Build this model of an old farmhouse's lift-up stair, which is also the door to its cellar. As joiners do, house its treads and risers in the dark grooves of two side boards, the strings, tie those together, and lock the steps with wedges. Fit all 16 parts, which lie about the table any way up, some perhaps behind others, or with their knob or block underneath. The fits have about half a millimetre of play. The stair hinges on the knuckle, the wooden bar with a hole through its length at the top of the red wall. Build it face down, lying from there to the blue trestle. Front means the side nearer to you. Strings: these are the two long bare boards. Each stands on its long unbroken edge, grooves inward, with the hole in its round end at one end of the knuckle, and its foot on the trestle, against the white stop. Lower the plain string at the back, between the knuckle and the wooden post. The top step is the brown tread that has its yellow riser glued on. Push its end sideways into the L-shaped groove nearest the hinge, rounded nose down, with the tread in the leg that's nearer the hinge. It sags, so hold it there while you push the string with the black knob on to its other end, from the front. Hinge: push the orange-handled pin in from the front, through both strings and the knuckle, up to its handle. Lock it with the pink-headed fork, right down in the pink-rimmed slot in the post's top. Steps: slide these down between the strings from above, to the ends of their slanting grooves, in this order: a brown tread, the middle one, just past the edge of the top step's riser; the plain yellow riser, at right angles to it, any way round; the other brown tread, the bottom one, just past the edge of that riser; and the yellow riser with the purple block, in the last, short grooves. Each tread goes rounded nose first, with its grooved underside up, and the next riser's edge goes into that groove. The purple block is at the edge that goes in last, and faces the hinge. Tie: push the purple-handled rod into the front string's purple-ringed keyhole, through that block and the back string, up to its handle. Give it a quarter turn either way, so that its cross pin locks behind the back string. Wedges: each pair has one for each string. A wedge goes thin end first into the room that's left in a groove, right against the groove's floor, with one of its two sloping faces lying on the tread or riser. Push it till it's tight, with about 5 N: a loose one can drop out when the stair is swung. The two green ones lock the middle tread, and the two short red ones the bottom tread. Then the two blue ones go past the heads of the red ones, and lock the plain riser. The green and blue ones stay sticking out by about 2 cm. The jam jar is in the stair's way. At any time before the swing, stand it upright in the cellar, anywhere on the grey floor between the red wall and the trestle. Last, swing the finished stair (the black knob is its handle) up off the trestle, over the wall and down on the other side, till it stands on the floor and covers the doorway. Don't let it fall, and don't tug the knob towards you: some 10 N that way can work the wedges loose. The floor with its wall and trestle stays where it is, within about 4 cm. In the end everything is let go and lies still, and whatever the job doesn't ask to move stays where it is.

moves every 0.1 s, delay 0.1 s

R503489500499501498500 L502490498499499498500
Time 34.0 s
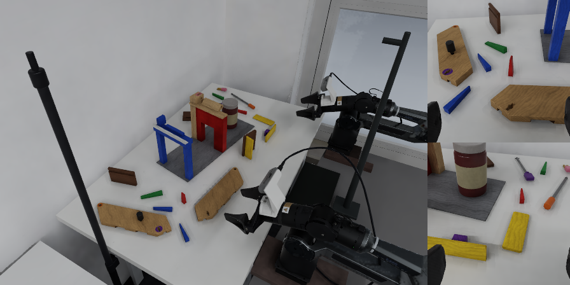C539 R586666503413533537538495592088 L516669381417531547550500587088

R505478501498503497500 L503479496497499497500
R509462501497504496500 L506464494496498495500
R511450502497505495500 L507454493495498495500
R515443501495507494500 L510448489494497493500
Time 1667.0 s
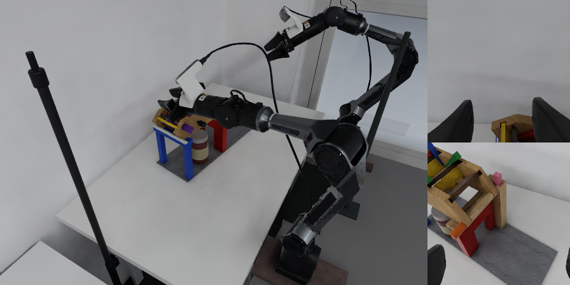C539 R546608497417556504507504600088 L468616432424520561556474579041

R491510509501501497500 L500490500500501507500
R491509509501502497500 L500489500500501507500
R491509509501502497500 L501489501500501507500
R491509508501502497500 L501490501500501507500
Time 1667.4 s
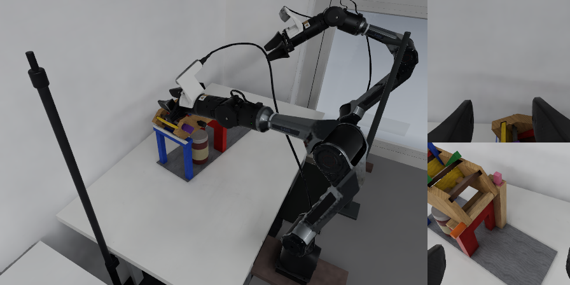C539 R546608497417556503507504600088 L468616432424521561556474579041

R491509508502502497500 L501490500500501507500
R491510509502501497500 L500489500500501507500
R491509509502501497500 L500489500500501507500
R491509508502501497500 L500489500500501507500
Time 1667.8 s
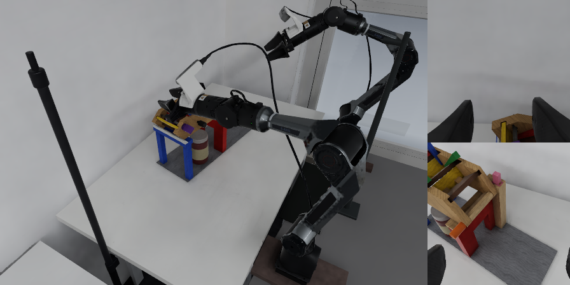C539 R546608497417556504507504600088 L468616432424521561556474579041

R491509508501501497500 L501489501500501507500
R491509508501501498500 L501489501500501507500
R491509508501501498500 L501490501500501507500
R491509508501502497500 L500489500500501508500
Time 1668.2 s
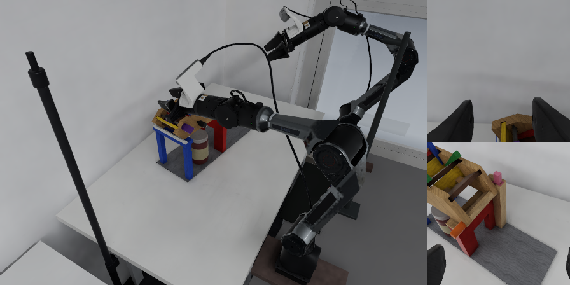C539 R546608496417556503506504600088 L468616432424521561556474579041

R491509509501502497500 L500489500500501507500
R490509509501502497500 L500489500500501507500
R490509509502502497500 L500489500500501507500
R491509509502502497500 L501489501500501508500
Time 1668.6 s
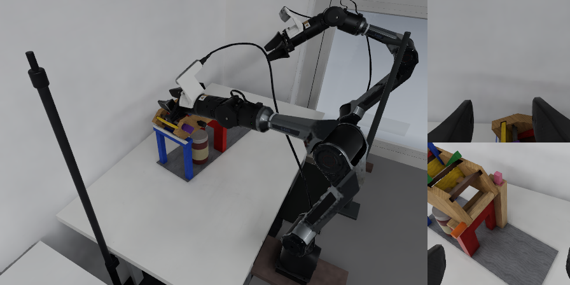C539 R546608496417556503507505600088 L468616432424521561556474579041

R491509509502502498500 L501489501500501507500
R490509509502501498500 L501489501500501507500
R490509509502501498500 L500489500500501507500
R490509508502501498500 L500489500500501508500
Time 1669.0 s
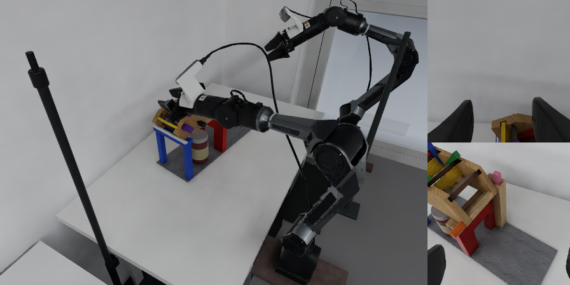C539 R546608497417556504507504600088 L468616432424521561556474579041

R490509508501501497500 L500489500499501508500
R490509508501502498500 L500489501499501508500
R490508508501502498500 L500489501500501508500
R490508508501502498500 L501489501500501508500
R490508509502502498500 L500489500500501507500
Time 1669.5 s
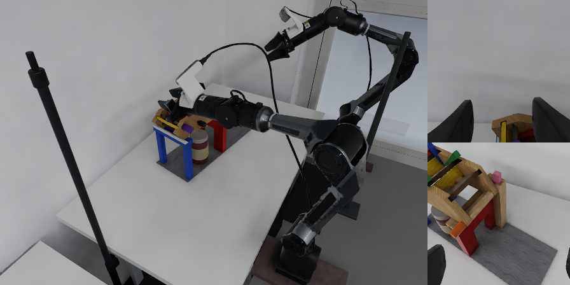C539 R546608497417556504507504600088 L468616432424521561556474579041

R490508509502501498500 L500489500500501507500
R490509509502501498500 L500489500500501508500
R490508509502501498500 L500488501500501508500
R490508508502501498500 L500489501500501508500
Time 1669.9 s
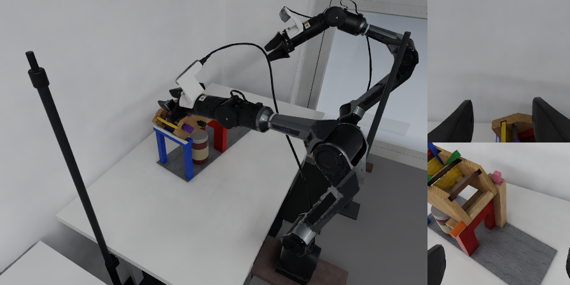C539 R546608497417556504507504600088 L468617432424521561556474579041

R490509508501502498500 L500488501500501508500
R490509508501502498500 L500488500500501507500
R490508509501502498500 L500488500500501507500
R490508509502502498500 L500489500500501507500
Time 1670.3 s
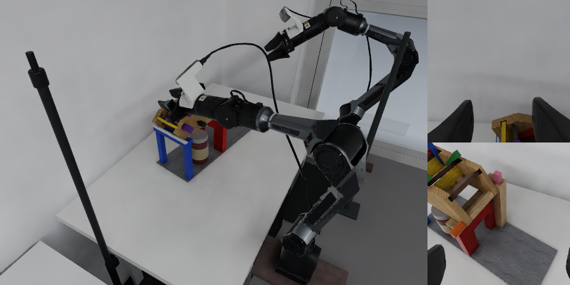C539 R546609497417556503507504600088 L468617432424521561556474579041

R490508509502502498500 L500489501500501508500
R490508509502501498500 L500488501500501508500
R490508509502502498500 L501488501500501508500
R490508509502501498500 L500488500500501508500
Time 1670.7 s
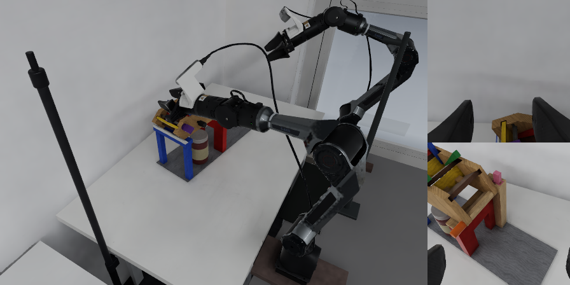C539 R546609497417556504507504600088 L468617432424521561556474579041

R490508508501501498500 L500488500500501508500
R490508509502501498500 L500488500500501507500
R490508509501502498500 L501489501500501507500
R490508509501502498500 L501489501500501507500
R490508509501502498500 L500489501500501508500
R490508509501502498500 L500488500500501508500
R490509509501502497500 L500488500500501507500
R490509509501502497500 L500488500500501507500
R491508508501502498500 L500488501500501507500
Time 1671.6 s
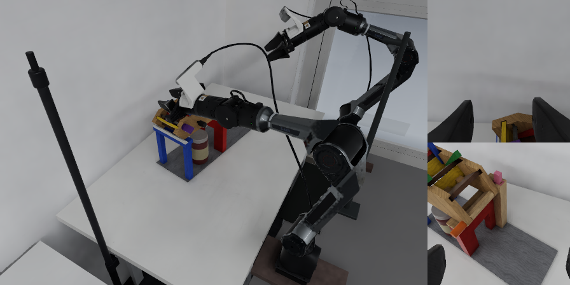C539 R546609497417556503507504600088 L468617432424521561556474579041

R491507508 L500488501500501508500
R491507508 L500489501500501507500
R491507508 L500488500500501507500
R491507507 L500488500500501508500
R491507507 L500488501500501508500
R491507508 L501489501500501507500
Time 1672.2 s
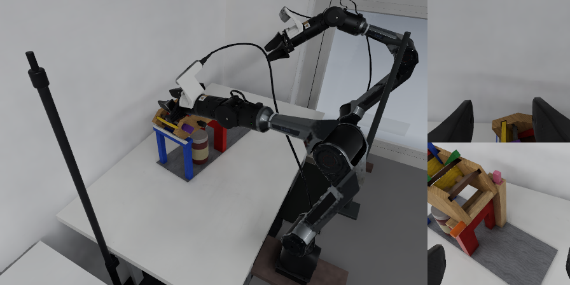C539 R546609497417556504507504600088 L468617432424521561556474579041

R491507508 L501489501500501507500
R491507507 L500489501500501508500
R491507507 L500488500500501507500
R491507507 L500488500500501507500
R491507507 L500488500500501507500
R491507507 L500489501500501507500
R491507507 L500488501500501508500
R491507508 L500488501500501508500
R491507508 L500488500500501507500
R491507507 L500488500500501507500
R491507507 L500489501500501507500
R491507507 L501488501500501508500
R491507507 L501488501500501508500
R491507507 L500489500500501507500
R492506506 L500488500500501507500
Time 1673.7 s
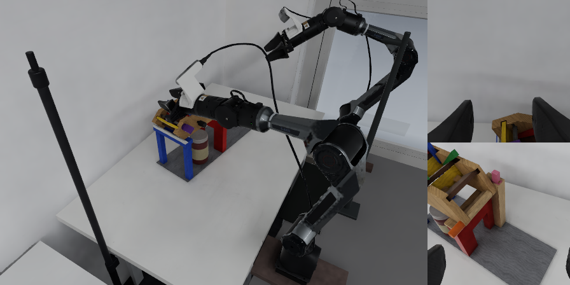C539 R546609497418556504508504600088 L468617432424521561556474579041

R493505506 L500488500500501507500
R493505505 L500489501500501507500
R494505505 L500489501500501508500
R507504512502505499500 L509496504503503508500
R521504519502510500500 L518504508505506509500
R531504523503514501500 L525509511507508509500
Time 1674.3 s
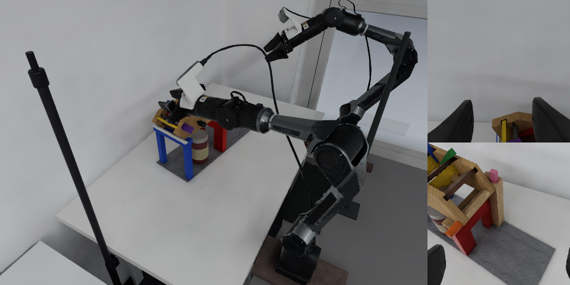C539 R548610499418557507511503599088 L470619432424520562557473578041

R536503524503516501500 L532509516508512508500
R536504524503516501500 L537507518509514507500
R536506524503516501500 L542507520510516507500
R524507518502512499500 L532501517507513507500
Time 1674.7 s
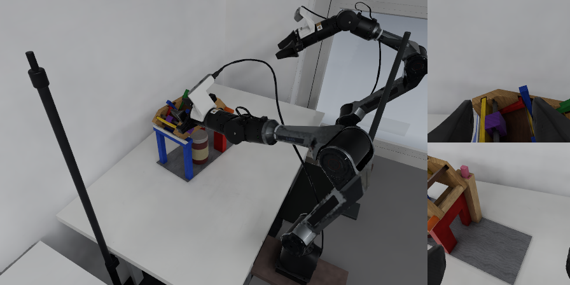C539 R560609505418553522527502596088 L479626436430514570564467570041

R522508516502511499500 L533502516507514505500
R524510517502512499500 L537504515507516503500
R527511518502513499500 L543508516507518502500
R526510518502513499500 L547512516507519499500
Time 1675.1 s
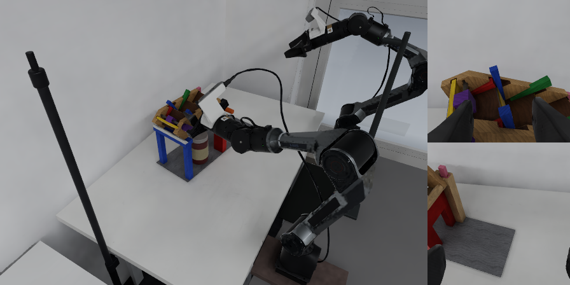C539 R568610507419550530536502593088 L487629438438511577570463562041

R524510517502512499500 L548513515507519497500
R519510516502511499500 L543511513507517496500
R510509513501507498500 L542514511507517492500
R503507511501505497500 L543518509507516488500
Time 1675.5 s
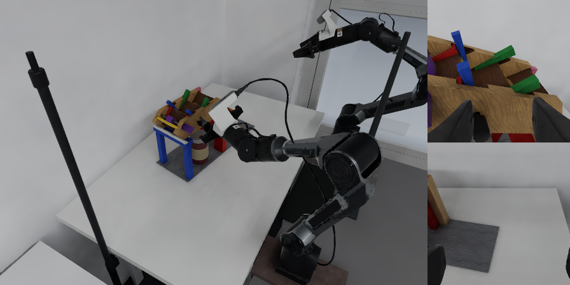C539 R577610510421546541547502588088 L500635441451510587575454547041

R498507510501503496500 L534513507506513491500
R497507508500502496500 L520511504505507488500
R497507508501501496500 L509510502505503486500
R496507508502501496500 L498511499505498482500
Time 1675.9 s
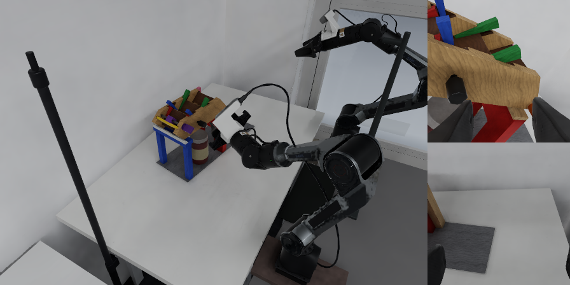C539 R578610510422546542549503587088 L507639441458512590571442541041

R496506507501501496500 L491513498503495482500
R496506507501501496500 L491512498501495487500
R496505508501501496500 L490510498501495489500
R496505508501501496500 L490507500502496491500
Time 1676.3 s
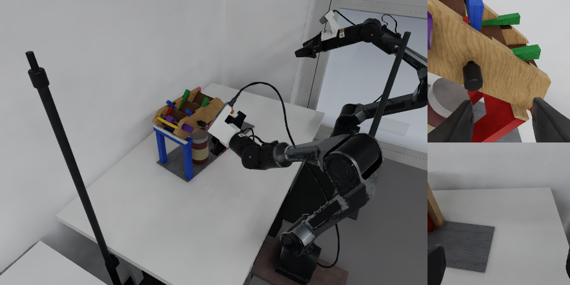C539 R578611510422546542549502587088 L505642440455518587556429543041

R495505507501501496500 L490506501502496492500
R495505508501501497500 L491504501502497493500
R495505508501501497500 L495502502502499496500
R495505508502501496500 L496502503502499496500
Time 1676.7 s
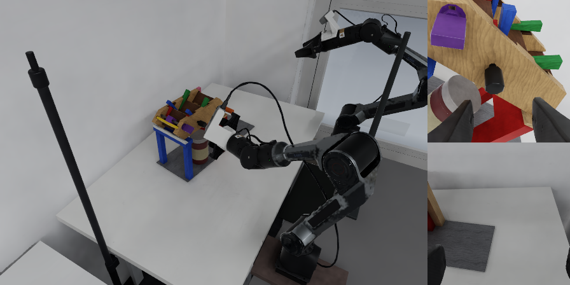C539 R578611510422547542549502587088 L501644438450522584544423546041

R495505507501501497500 L496502503502499496500
R495505508501501497500 L494503502502498495500
R496505508501501496500 L495502502502498496500
R496505508502501496500 L497501503
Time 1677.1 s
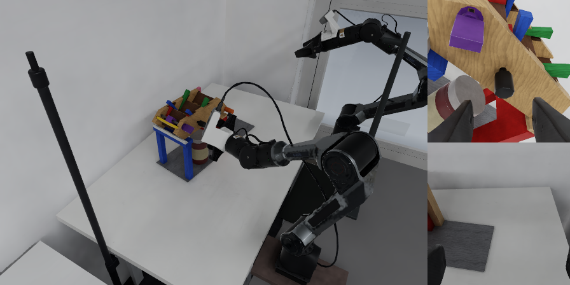C539 R578611510422547542548502587088 L500645438448524582536420547041

R495505508501501497500 L499500504
R495505508501501497500 L500499505
R495504508501501497500 L501498506500503502500
R495505508501501497500 L501498506500503502500
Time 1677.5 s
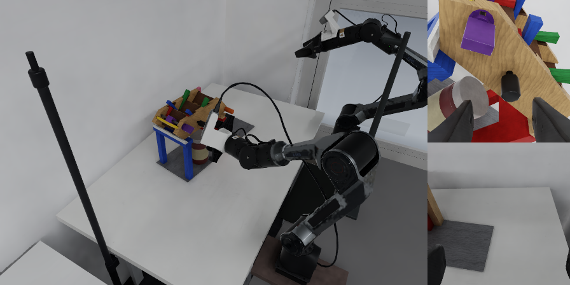C539 R578611510422547542548502588088 L499645437447525581534419547041

R495505508501501497500 L501499506500503502500
R495505508501501497500 L502499506500503503500
R495505508501501497500 L502499506500503503500
R495505508501501497500 L502499505500503503500
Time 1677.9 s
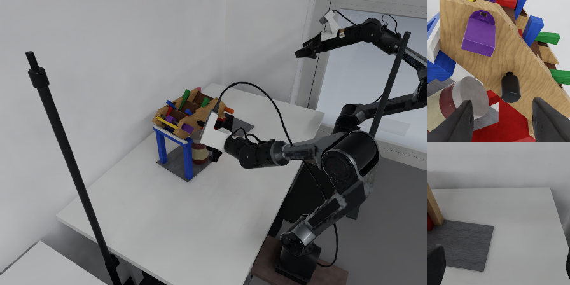C539 R578611510422547542548502588088 L499645437447525581533418547041

R495505508501501497500 L501499505500503503500
R495505508501501497500 L502499505500503503500
R495505508501501497500 L502499506500504503500
R495505508501501497500 L502499506500504503500
R496505508501501497500 L502499506500504503500
R496505508501502497500 L502498506500503503500
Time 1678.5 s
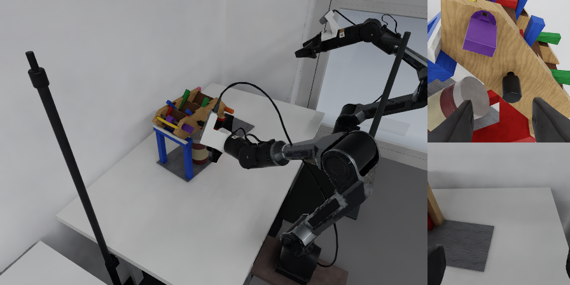C539 R578611510422547542548501588088 L499645437447526581533419548041

R495505508501501497500 L503498506501503503500
R495505508501501497500 L502498506501503503500
R495505508501501497500 L502498506500503503500
R495505508501501497500 L503498506500504504500
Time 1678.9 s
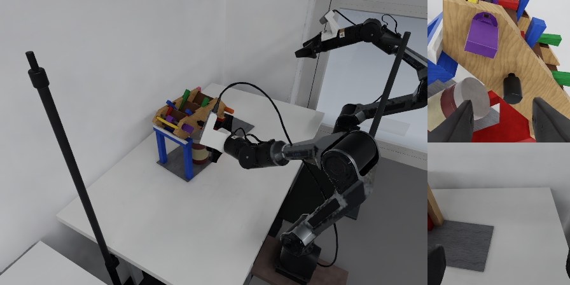C539 R578611510422547542548501588088 L498645437447525581533418547041

R495505508501501497500 L503498506500504504500
R495505508501501497500 L503498506500504503500
R495505508501501497500 L503498506500504503500
R495505508501502497500 L503498506500504503500
R495505508501502497500 L503497506501503503500
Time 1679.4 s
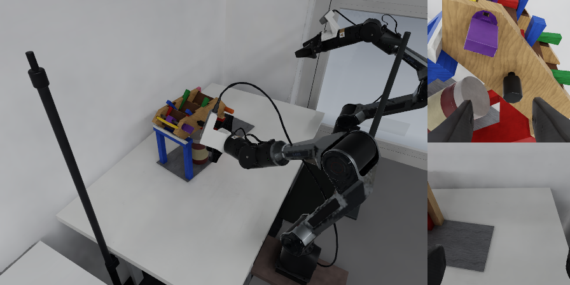C539 R578611510422547542548501588088 L499645437447526581533418548041

R495505507500501497500 L502498506501503503500
R495504507501501497500 L502497506500503504500
R495504507501500497500 L502498506500504504500
R495504506 L502498506500504504500
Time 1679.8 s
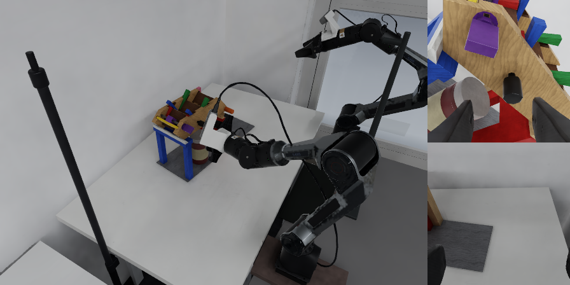C539 R578611510423547543549501587088 L498645437447526581533418547041

R495504507501501497500 L503498506500504503500
R495505506 L503498507501504503500
R495504506 L503497506501503503500
R495504506 L503497506501503503500
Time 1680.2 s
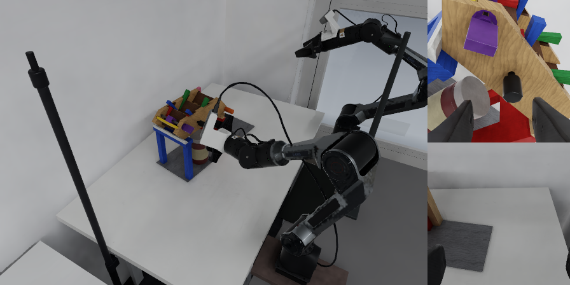C539 R578611511423547543549501587088 L499646437447526581533418548041

R495504506 L502497506501503504500
R495504507 L502498506500504504500
R495504507 L503498506500504504500
R495504507501501497500 L503498506500504503500
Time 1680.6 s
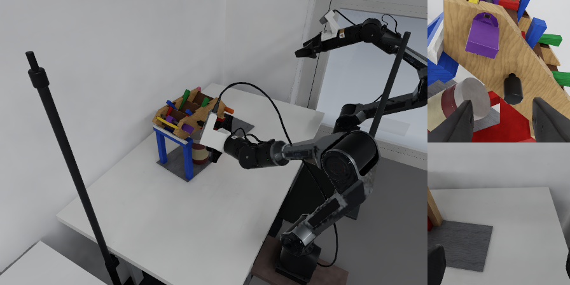C539 R578611510423547543549502587088 L498645437447526581533418548041

R495504506 L503498507501504503500
R495504506 L503498506501504503500
R495504507 L503497506501504503500
R495504507501501497500 L503497506501504503500
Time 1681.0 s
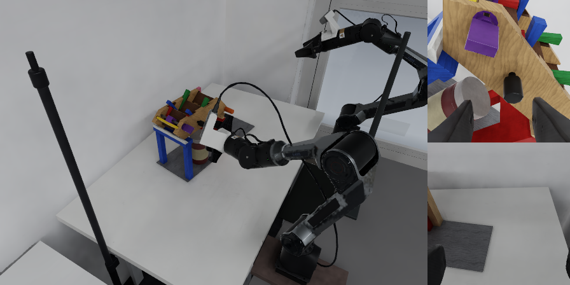C539 R578611510423547543549502587088 L498646437447526581533418548041

R495504507501500497500 L503497507501504503500
R495505506501500497500 L503497507501504504500
R495504506 L503497507501504504500
R495504506 L503497506501504504500
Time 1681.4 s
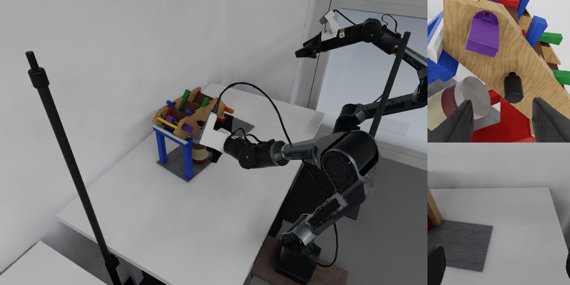C539 R578611510423547543549501587088 L498646437447526581533418548041

R495505506 L503497506501504504500
R495504506 L503497507501504504500
R495504506 L503497507501504504500
R495505506 L503497507501504504500
R495504506 L503497506501503504500
R495504506 L503496506501503504500
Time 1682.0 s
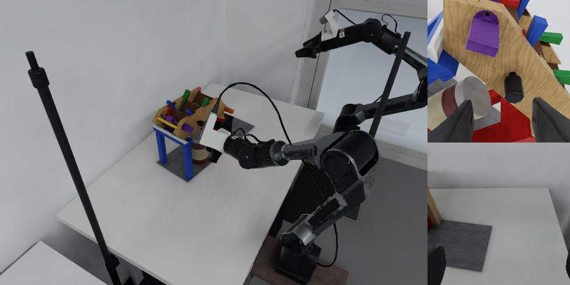C539 R578611511423547543549501587088 L498646437447526581534419548041

R495504506 L502497505501503503500
R495504506 L503498505501503502500
R495505506 L503498505501503502500
R495505506 L503498505501503502500
R495504506 L503498505501503502500
R495504506 L503498505501503502500
R495504506 L503498504500503502500
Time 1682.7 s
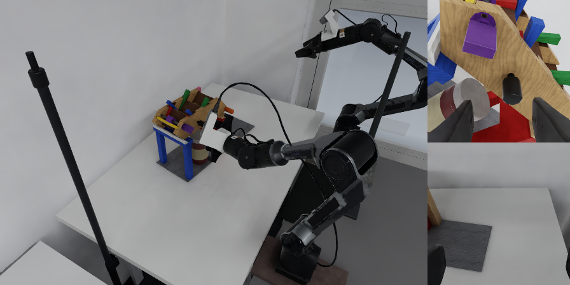C539 R578611511423547543549500587088 L498645438447525581534419547041

R495504506 L503498504500503502500
R495505506 L502498503
R495504506 L501498503
R495504506 L501498503
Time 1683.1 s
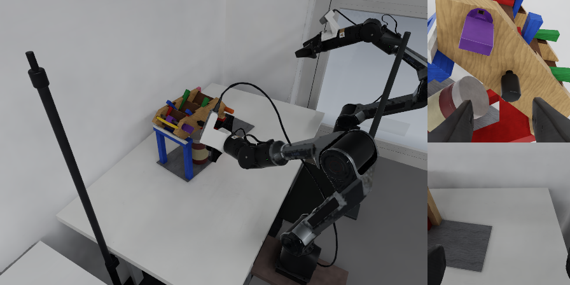C539 R578611511423547543549500587088 L499646438448525582536419547041

R495504506 L501497503
R495504506 L501497503
R495505506 L501497503
R495504505 L501497503
R497502504 L501498502
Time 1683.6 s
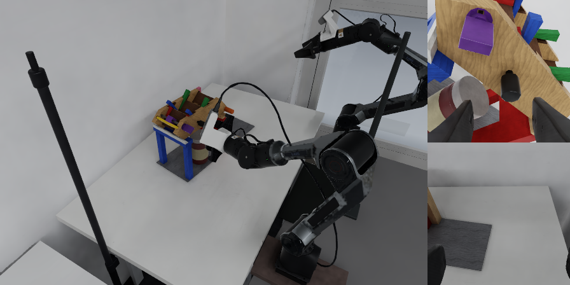C539 R577612511423548542549500587088 L499646438448525582536419547041

R498501503 L501498502
R498501503 L501498502
R498501503 L501498502
R498501503 L501498502
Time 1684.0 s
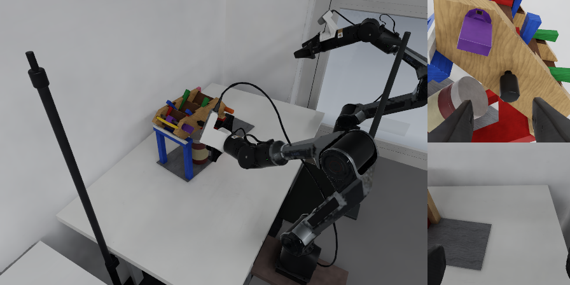C539 R577612511424548543549501587088 L499645438448525582536419547041

R498501503 L501498502
R498501503 L501498502
R498501503 L498499507502501500500
R497501503 L496501513
R497501503 L495501517503501500500
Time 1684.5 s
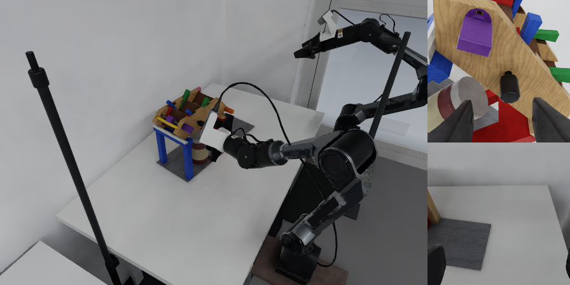C539 R577612511424548543549500587088 L498646439448525582535419547041

R498500502 L496500519
R499500502 L498498514
R499500502 L499497512502501501500
R499500502 L499497512
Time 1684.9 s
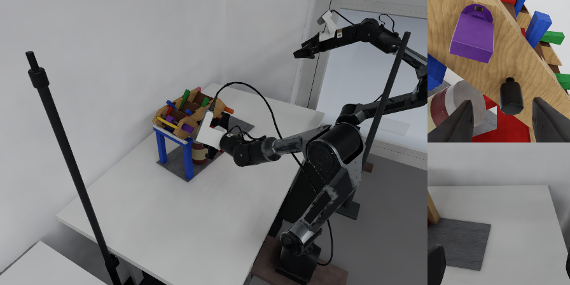C539 R577612512424548543549500587088 L496647443448524582534418546041

R499500502 L499497512503502501500
R498500501 L500497510502502501500
L501496509502502502500
L500495509
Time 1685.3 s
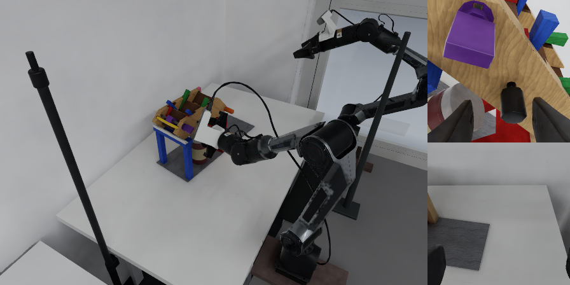C539 R577612512424549543549500587088 L495648446449524582533417545041

L500495510
L500495510
L501495507
L502494505
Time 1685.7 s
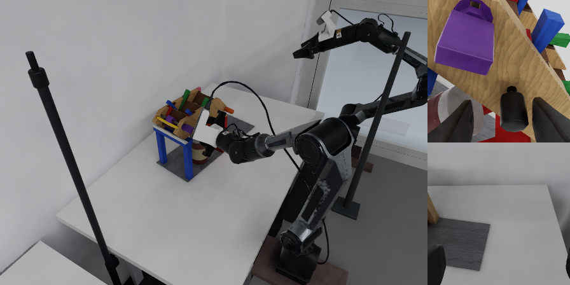C539 R577612512424549543549500587088 L494649448449524582533417545041

L503493504502501502500
L503493503502501502500
L503493503502501502500
L503493503502502502500
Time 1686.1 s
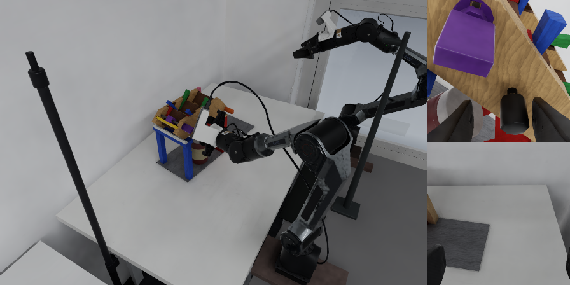C539 R577612512424549543549500587088 L494649448448524582533417545041

L504494503501502503500
L504494503501502502500
L504494503501502502500
L503494503501502502500
L503494503501502502500
L504494503501502502500
L503494502
L503495502
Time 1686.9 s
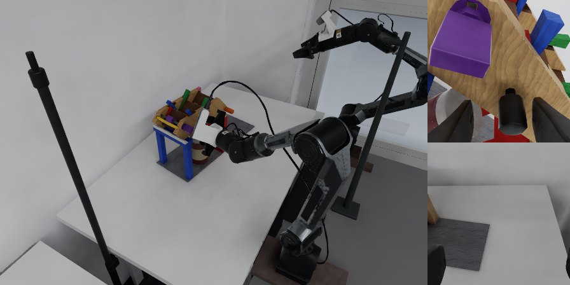C539 R577612512424549543549500587088 L494648448449524583534417545041

L503494502
L503495502
L503495502
L503494502
L503494502
L503495502
L503494502
L503494502
L503495502
L503495502
L503495502
L503494502
L503494502
L503495502
L503495502
L503494502
L503494502
L503494502
L503495502
L503495502
L503495502
L503495502
L503495502
L503495502
L502495501
L501496501
L501496500
L501496500
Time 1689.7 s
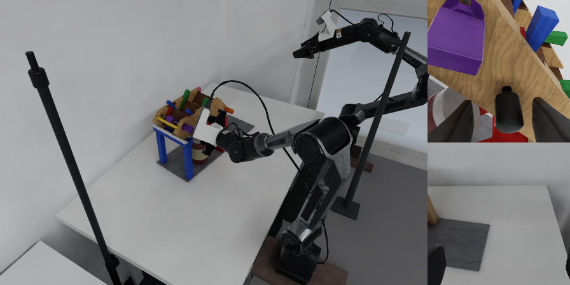C539 R577612512424549543549500587088 L494648449450524583534417544041

L501497500
L499497502
L498498504
L498498504
L499500503
hold
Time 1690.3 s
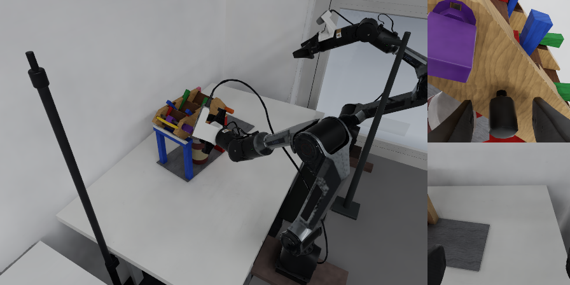C539 R577612512424549543549500587088 L494647450450523583535417544041

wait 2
L499501500500499500495
L499500500500499500495
L500500500500499500493
L500500499500500500493
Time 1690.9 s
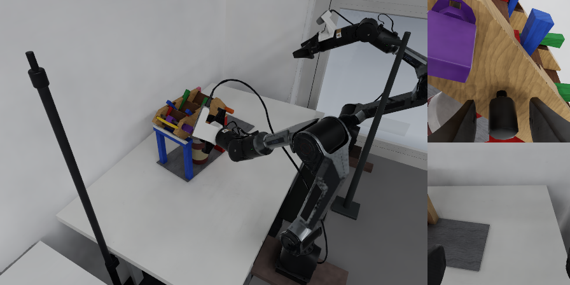C539 R577612512424549543549500587088 L494647450449522583535417544035

L500500499500500500493
L499500499500500500493
L500500499500500500493
L500500499500500500493
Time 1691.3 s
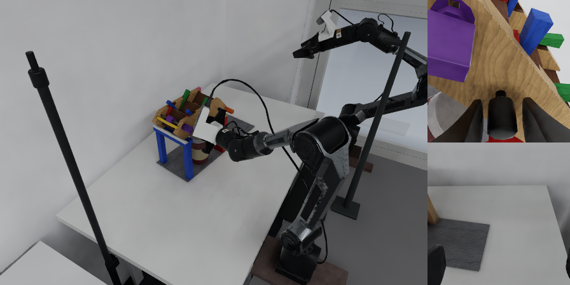C539 R577612512424549543549500587088 L494647450449522583535417544025

L500501499500500500493
L500500499500500500493
L500500499500500500493
L500500499500500500495
